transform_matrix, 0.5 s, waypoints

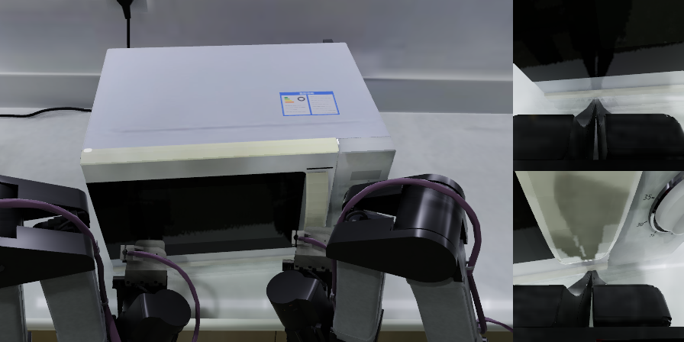R 252 -126 20, 98 -13 -11, -12 -99 7, 0. L 219 162 18, 98 12 -14, 10 -99 -12, 0. Camera -255 -13 714, 73 -2 -68, -1 -100 2
right matrix: 0.123 -0.123 0.985 0.252 0.060 -0.990 -0.131 -0.126 0.991 0.075 -0.115 0.020; gripper: 0.000
left matrix: 0.157 0.100 0.983 0.219 -0.107 -0.987 0.118 0.162 0.982 -0.124 -0.144 0.018; gripper: 0.000

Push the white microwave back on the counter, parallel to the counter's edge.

right matrix: 0.062 -0.200 0.978 0.268 -0.044 -0.979 -0.198 -0.124 0.997 -0.031 -0.069 0.046
left matrix: 0.090 0.183 0.979 0.233 -0.010 -0.983 0.185 0.150 0.996 -0.027 -0.087 0.054
